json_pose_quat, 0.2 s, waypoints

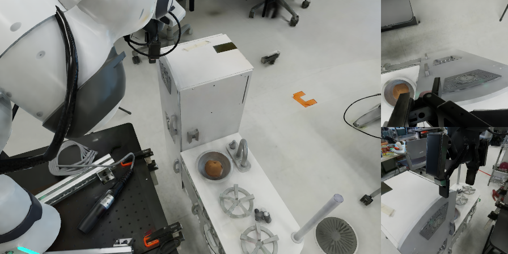R 440 389 491, -12 22 -97, 12 97 20, 89. Camera 312 -354 1029, 21 58 -78, 94 -34 0
{"arm": {"position": [0.440, 0.389, 0.491], "rotation": [0.067, -0.054, -0.991, -0.105], "gripper": 0.089}}

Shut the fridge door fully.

{"done": true}
